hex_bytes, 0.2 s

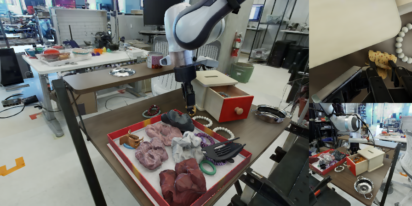R 146 319 579, 24 96 -13, -3 -12 -99, 23. Camera 336, 2 46 89, 100 -4 0

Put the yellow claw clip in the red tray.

8078008027FA7F1801FE2
